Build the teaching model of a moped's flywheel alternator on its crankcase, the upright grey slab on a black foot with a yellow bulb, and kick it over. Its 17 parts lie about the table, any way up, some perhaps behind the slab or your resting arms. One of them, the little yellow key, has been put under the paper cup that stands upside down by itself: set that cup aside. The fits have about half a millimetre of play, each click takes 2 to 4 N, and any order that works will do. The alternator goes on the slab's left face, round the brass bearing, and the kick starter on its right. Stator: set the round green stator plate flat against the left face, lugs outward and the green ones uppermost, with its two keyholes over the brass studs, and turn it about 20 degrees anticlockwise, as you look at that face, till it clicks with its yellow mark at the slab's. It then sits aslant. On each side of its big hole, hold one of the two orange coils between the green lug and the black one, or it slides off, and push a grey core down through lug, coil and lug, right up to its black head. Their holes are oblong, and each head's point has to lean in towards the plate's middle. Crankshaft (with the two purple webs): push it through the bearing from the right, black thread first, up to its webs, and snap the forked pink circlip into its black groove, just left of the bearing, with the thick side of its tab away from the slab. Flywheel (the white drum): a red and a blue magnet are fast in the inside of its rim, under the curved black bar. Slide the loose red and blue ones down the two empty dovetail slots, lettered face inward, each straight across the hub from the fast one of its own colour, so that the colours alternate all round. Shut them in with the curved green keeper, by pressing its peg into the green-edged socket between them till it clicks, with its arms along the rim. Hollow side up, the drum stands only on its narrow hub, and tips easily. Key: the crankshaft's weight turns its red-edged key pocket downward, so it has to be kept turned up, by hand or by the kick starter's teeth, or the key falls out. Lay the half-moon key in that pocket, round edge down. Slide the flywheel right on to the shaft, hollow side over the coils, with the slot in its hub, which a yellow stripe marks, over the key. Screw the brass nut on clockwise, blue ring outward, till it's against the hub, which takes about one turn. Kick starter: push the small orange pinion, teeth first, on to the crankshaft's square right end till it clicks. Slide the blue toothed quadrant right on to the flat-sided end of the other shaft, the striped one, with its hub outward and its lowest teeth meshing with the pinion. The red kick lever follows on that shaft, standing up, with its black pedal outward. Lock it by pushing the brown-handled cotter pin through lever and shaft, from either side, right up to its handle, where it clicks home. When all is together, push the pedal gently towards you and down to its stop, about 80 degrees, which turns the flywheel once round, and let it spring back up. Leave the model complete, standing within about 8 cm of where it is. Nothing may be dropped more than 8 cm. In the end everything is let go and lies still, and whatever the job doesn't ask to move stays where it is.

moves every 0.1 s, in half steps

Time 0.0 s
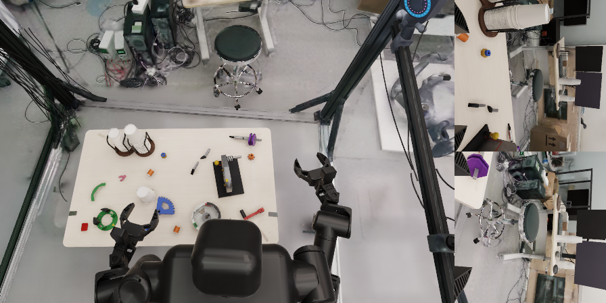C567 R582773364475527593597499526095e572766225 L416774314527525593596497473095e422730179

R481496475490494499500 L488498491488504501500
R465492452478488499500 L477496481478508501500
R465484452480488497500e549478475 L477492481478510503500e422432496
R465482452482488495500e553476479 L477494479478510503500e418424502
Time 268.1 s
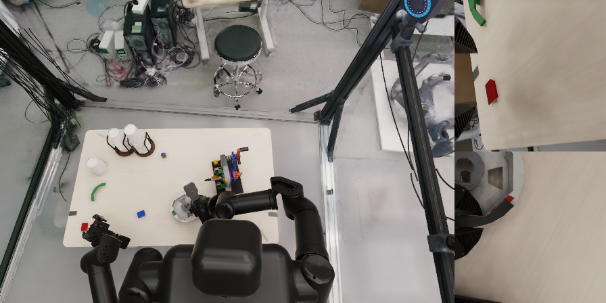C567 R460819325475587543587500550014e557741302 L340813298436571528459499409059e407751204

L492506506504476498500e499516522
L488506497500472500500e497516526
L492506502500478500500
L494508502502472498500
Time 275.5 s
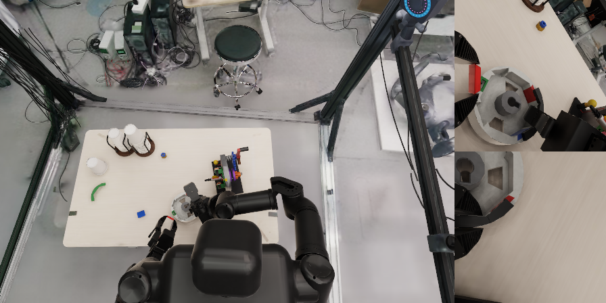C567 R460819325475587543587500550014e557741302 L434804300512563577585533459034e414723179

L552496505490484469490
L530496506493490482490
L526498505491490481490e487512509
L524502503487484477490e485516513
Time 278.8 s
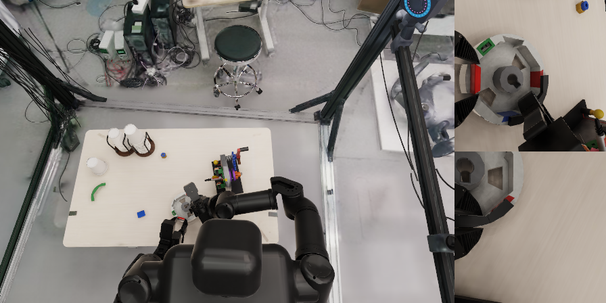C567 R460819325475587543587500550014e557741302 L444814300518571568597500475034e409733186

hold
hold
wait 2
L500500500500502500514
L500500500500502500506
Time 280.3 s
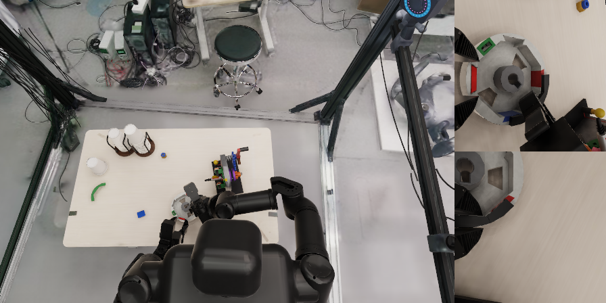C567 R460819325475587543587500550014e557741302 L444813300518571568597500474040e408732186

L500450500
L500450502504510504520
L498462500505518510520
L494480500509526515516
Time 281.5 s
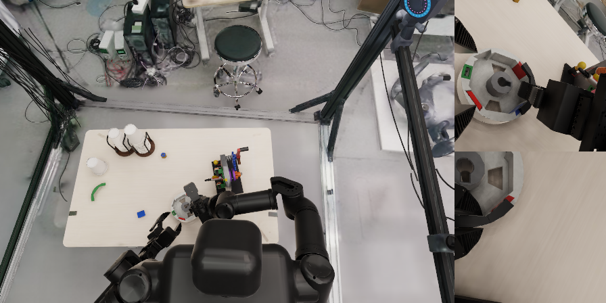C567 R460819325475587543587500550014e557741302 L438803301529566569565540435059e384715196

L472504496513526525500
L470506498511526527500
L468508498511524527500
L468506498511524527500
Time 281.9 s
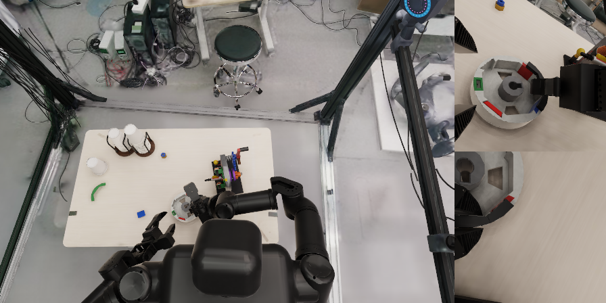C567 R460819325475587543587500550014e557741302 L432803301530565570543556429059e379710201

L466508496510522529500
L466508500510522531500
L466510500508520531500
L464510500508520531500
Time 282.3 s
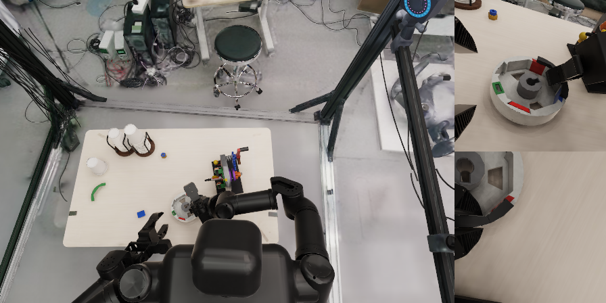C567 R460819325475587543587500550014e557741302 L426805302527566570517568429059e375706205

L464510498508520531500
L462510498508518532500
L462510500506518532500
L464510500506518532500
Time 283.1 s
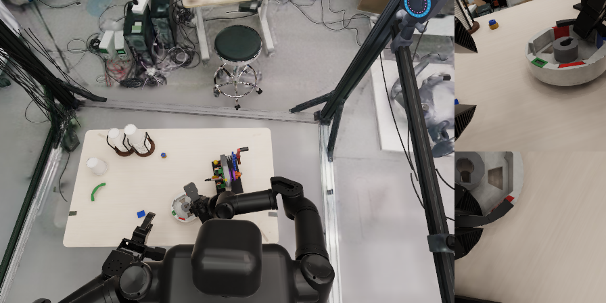C567 R460819325475587543587500550014e557741302 L411808303512569571464570438059e371702213

L470514496500512534500
L472514496498512534500
L472514496498514534500
L474512499498512536500
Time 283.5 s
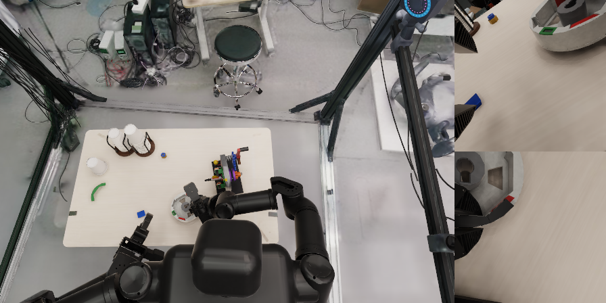C567 R460819325475587543587500550014e557741302 L405810303501571570442557442059e368703219

L474514497496512536500e483510553
L480512499494512534500e485512557
L480514497494510536500
L490508497497506520500
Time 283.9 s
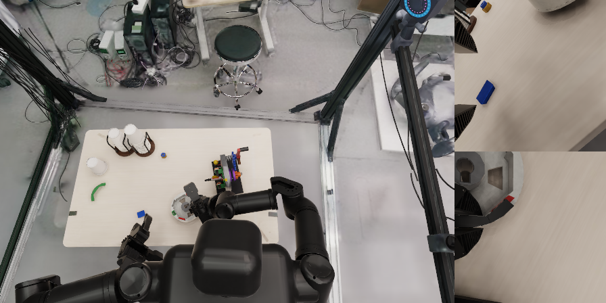C567 R460819325475587543587500550014e557741302 L401813302488572568426539445059e366706229

L494508500495506518500
L488508499493508526500
L492506504497506522500
L492508502495506524500
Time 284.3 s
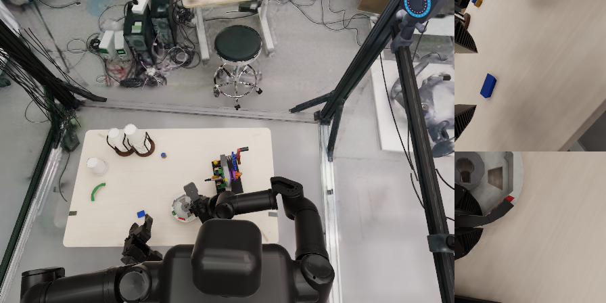C567 R460819325475587543587500550014e557741302 L399814302479573565418524447059e365709234

L492510502490508530500
L490508505490508534500
L492508506490508536500
L498504506495504520500
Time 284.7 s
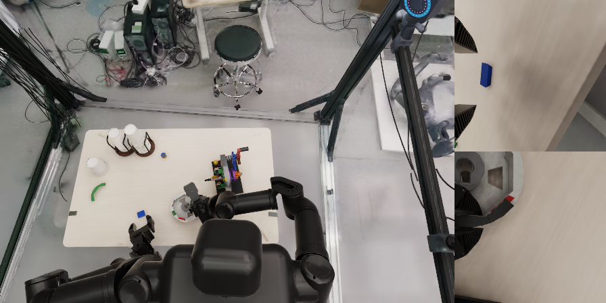C567 R460819325475587543587500550014e557741302 L397816302466571561413500451059e367714231

L502498508
hold
hold
hold
L498504502500502498500
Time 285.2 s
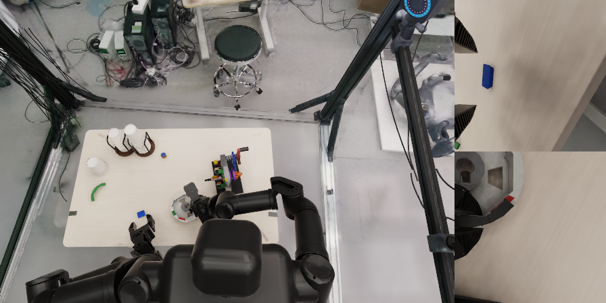C567 R460819325475587543587500550014e557741302 L397816303466571562412500452059e367715231

L496510506500506500500
L493512510500508500500
L495510510500508500500
L493510510500508500500
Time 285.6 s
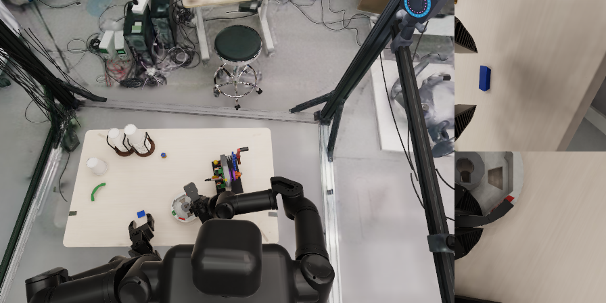C567 R460819325475587543587500550014e557741302 L397818304470571563410501456059e367714232

L493512510500508500500
L494510508500508502500
L495510510500508500500
L495510510500506500500
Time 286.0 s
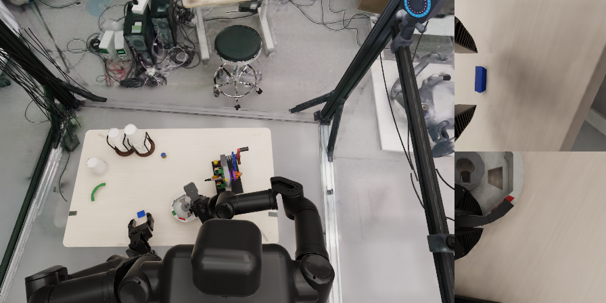C567 R460819325475587543587500550014e557741302 L396820306473571565408501461059e366713234

L493510510500506500500
L495510510
L496508506500504502500
L498508508
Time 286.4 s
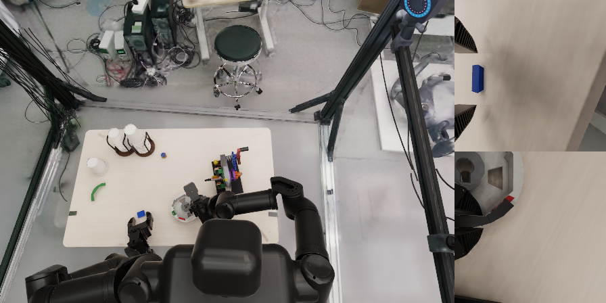C567 R460819325475587543587500550014e557741302 L395822308475571566407500464059e367714234

L498510508
L498506506
L498506504
L498508504
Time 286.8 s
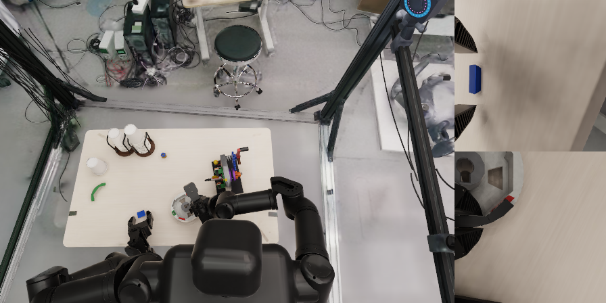C567 R460819325475587543587500550014e557741302 L394823309475571566406500465059e367715233

L498506504500500498460
L500502502500500498460
L500500500500500500460
L500502496500500500467
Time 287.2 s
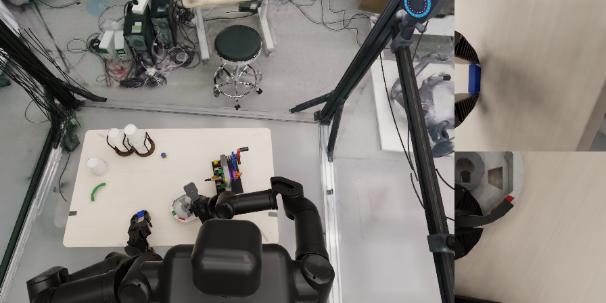C567 R460819325475587543587500550014e557741302 L394823310475571566407501464034e367716232

L500502496500500500467
L500502496500500500467
hold
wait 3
L500488498496498496490
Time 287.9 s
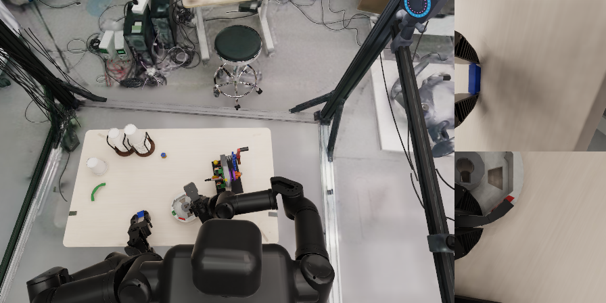C567 R460819325475587543587500550014e557741302 L394823309475571566407501464034e367714235

L502474498496498492490
L510470505495498482490
L516480501490494471490
L526486501486496467490
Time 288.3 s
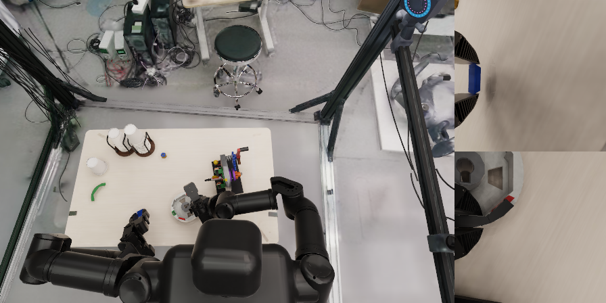C567 R460819325475587543587500550014e557741302 L396819310484578561410514459034e366701260

L520482497486494467490
L524476509486492467490
L527472516486492467490
L533470522486490469490
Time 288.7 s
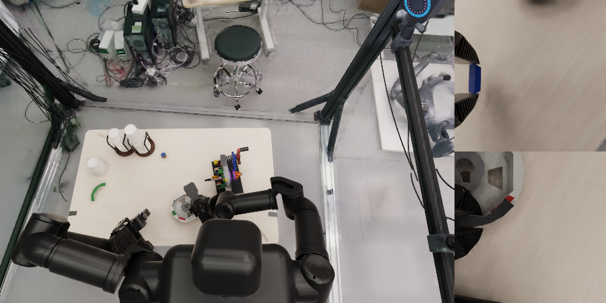C567 R460819325475587543587500550014e557741302 L400816309501587550418529450034e369686270

L535472522486490469490
L541470524486490469490
L537472524484490471490
L539474526482490471490
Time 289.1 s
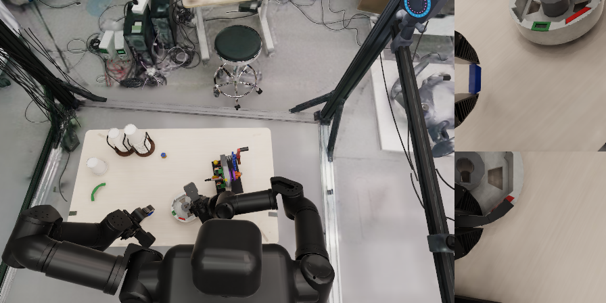C567 R460819325475587543587500550014e557741302 L408812311517591538431538439034e370677270

L539474528482490471490
L539474528481490473490
L537478526479490475490
L539480524477490475490
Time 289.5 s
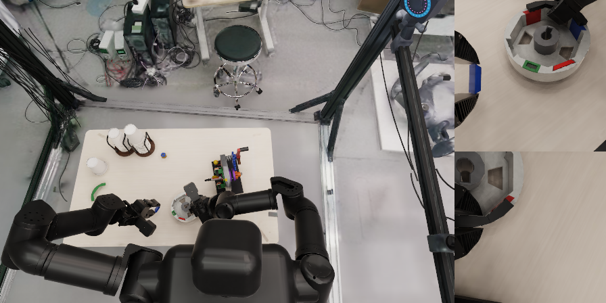C567 R460819325475587543587500550014e557741302 L417808314533591524444539427034e370676269

L539482524477488475490
L537484522475488477490
L537488520473490477490
L535490520473490477490
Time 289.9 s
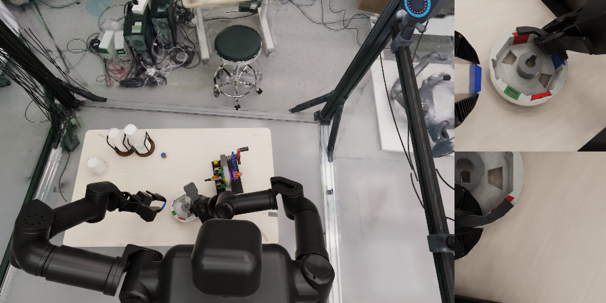C567 R460819325475587543587500550014e557741302 L425805317547588509457532416034e369683270

L531492516473488479490e503538524
L527496514471488480490e512528539
L524500509469492482490
L520504507469492482490
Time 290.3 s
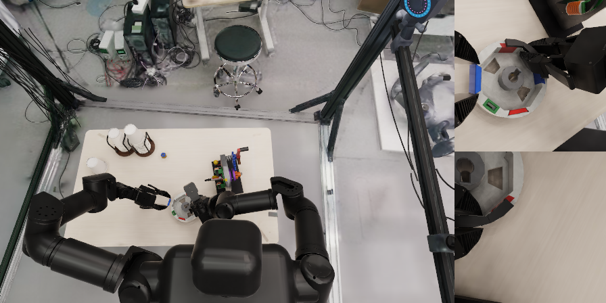C567 R460819325475587543587500550014e557741302 L430803320560580495468518407034e371690277

L516506505469492484490
L510514501469492486490
L508518500473494488490
L502514498484498495490
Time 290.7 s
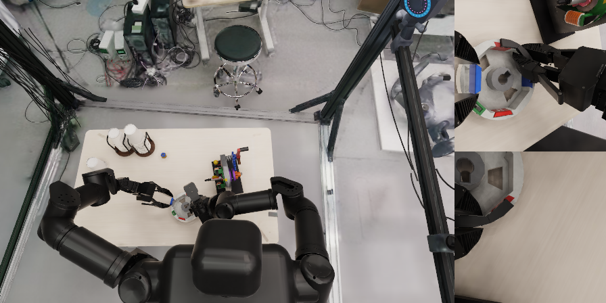C567 R460819325475587543587500550014e557741302 L432805320567572483474502403034e376696286

L500512500
L502512502498500498490
L504514502
L502516500496500498490
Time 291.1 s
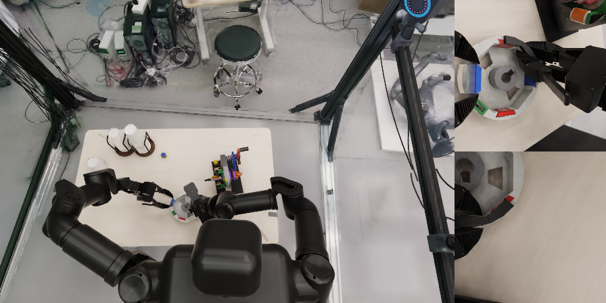C567 R460819325475587543587500550014e557741302 L432808320568571482474500403034e377698288

L504510500
L502504500
hold
L504498502
L504498502
L504498502
L502498502
L502498502
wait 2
L502502502500498500490
L502508502502498502490
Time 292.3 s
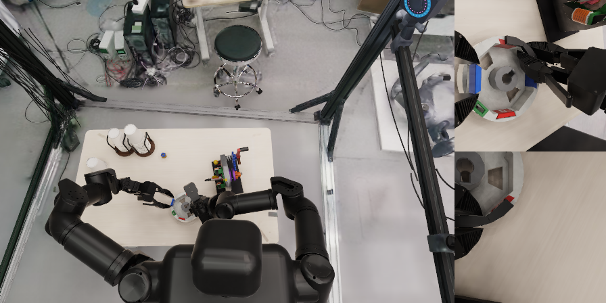C567 R460819325475587543587500550014e557741302 L432810320568571482475499403034e378700289

L500508502
L502506498
L500506498
L500504500
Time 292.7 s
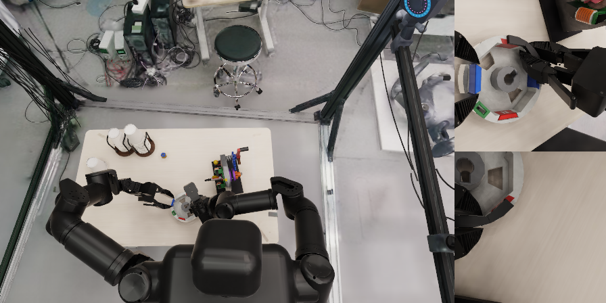C567 R460819325475587543587500550014e557741302 L433811320568571482475500403034e378700289

L500504502
L502504502
L502506500
L500506500
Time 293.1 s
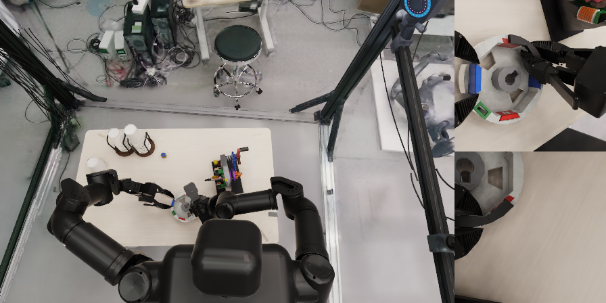C567 R460819325475587543587500550014e557741302 L433812320568571482475500403034e379701290

L500506500
L500506502
L500506502
L500508502
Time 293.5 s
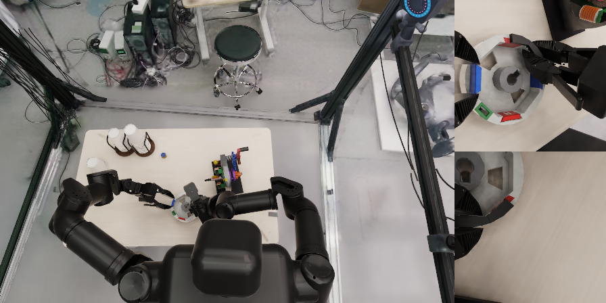C567 R460819325475587543587500550014e557741302 L433813320568571482475500403034e379702290

L500508500
L500506500
hold
hold
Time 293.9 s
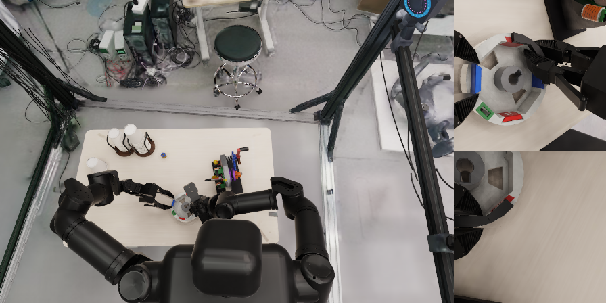C567 R460819325475587543587500550014e557741302 L433814320568571482475500403034e380703290

hold
hold
L502500502500500500514
L502500502500500500506
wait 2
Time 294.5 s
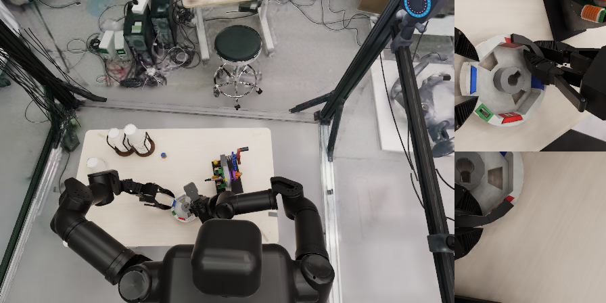C567 R460819325475587543587500550014e557741302 L433814320568571482475500403040e379703290

hold
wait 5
L498474500
L498448500500498502500
L494446506504488506500
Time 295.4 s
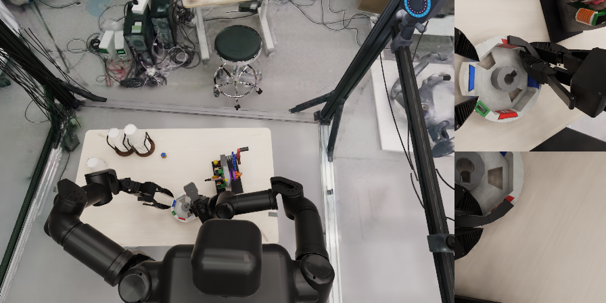C567 R460819325475587543587500550014e557741302 L432809320567573484477499403040e377698287

L492458506507482512500
L480472505509476517500
L475478509511472519500
L461486510511470521500
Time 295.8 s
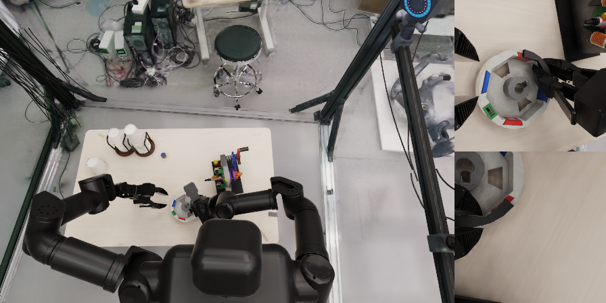C567 R460819325475587543587500550014e557741302 L426805322558582500496503400040e371688275

L453488511511470521500
L441492513511470521500e490462455
L433492512509470521500e498458470
L458494508505482512500
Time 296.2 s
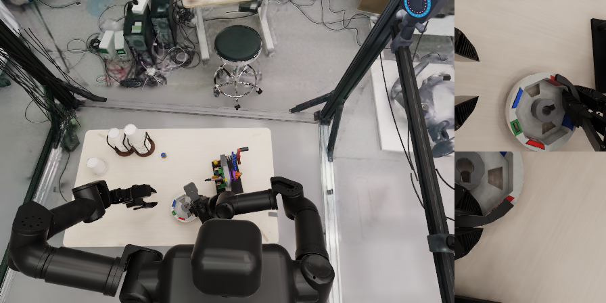C567 R460819325475587543587500550014e557741302 L414804324543589516515510402040e369680267

L456496508505484512500
L441502509507478516500
L444502507505480516500
L446502507505482514500
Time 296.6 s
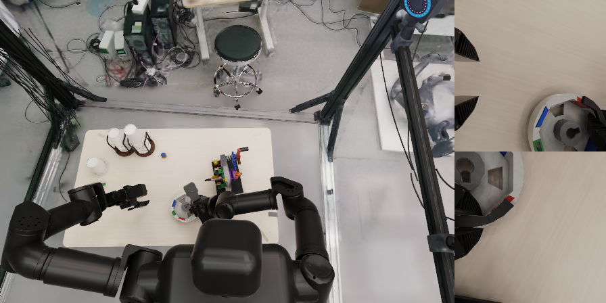C567 R460819325475587543587500550014e557741302 L403804326531592525527517405040e370676267

L437502511505480514500
L439502509505480514500
L437504511505480514500
L433506510507480516500
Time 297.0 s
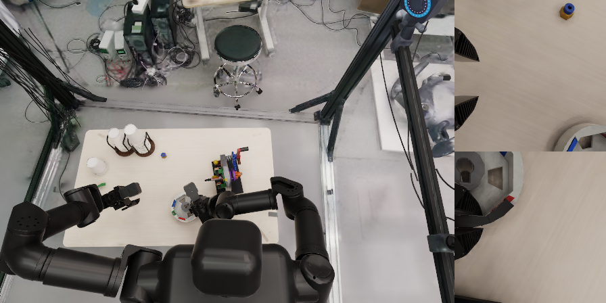C567 R460819325475587543587500550014e557741302 L390805329517593533539524411040e370674266

L433504510507480516500
L435504508505480514500
L429506512507478516500
L435508510507480514500
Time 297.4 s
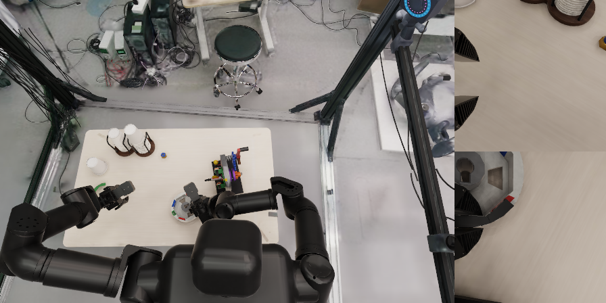C567 R460819325475587543587500550014e557741302 L376806331500592539548534419040e370674265

L439508509505478514500
L431508512507476516500
L443508511505480514500
L443510509505478514500
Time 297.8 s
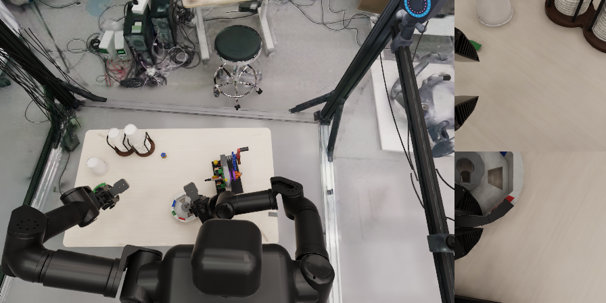C567 R460819325475587543587500550014e557741302 L363808333484590541556543429040e368679264

L437510513509476519500
L454510507507482514500
L464510506505482512500
L459508510505480514500
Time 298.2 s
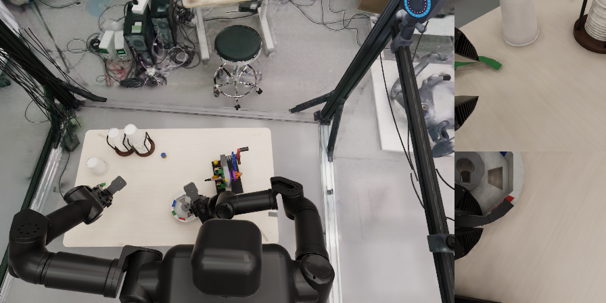C567 R460819325475587543587500550014e557741302 L352809334467585541560553440040e367686263

L464510508505480512500
L472510506507480512500
L478510505507482512500
L484510501504484508500
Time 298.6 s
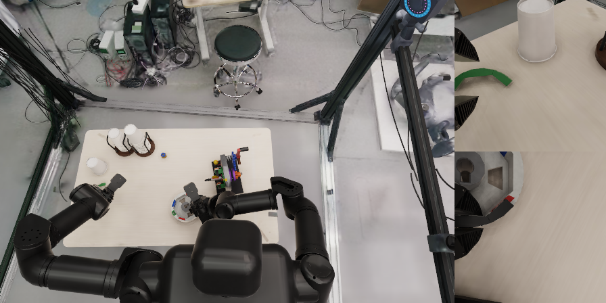C567 R460819325475587543587500550014e557741302 L346811336454579540562561451040e366695262

L484508501504488508500
L490506501502494506500
L492508498502490508500
L488506501505486512500
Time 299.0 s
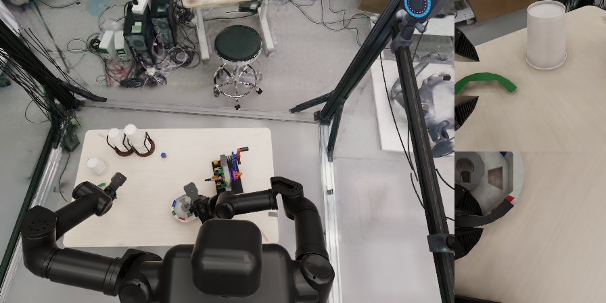C567 R460819325475587543587500550014e557741302 L344812336446575538562566458040e367696268

L488510503505484512500
L490510499503486510500
L496506502502494506500
hold
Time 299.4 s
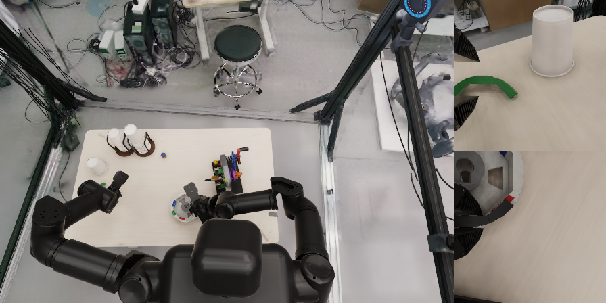C567 R460819325475587543587500550014e557741302 L342813336439571535561570464040e370697275

hold
hold
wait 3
L496504502500500498494
L492508504500502498494
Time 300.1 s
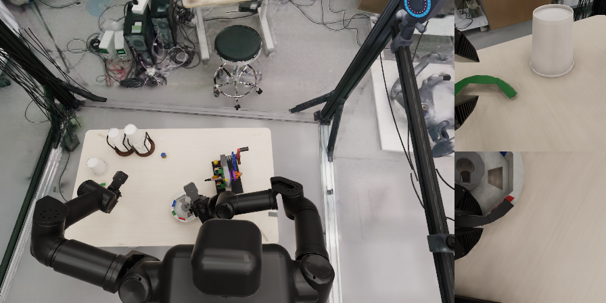C567 R460819325475587543587500550014e557741302 L342813337440571535562570464037e370697275

L490510503500502500495
L492514502
L492514504
L492512504500502498500
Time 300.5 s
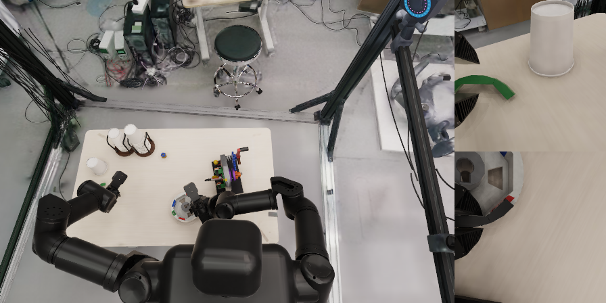C567 R460819325475587543587500550014e557741302 L340816338440572536561570463034e371698277

L494508502
L492508500
L490512501
L490512503
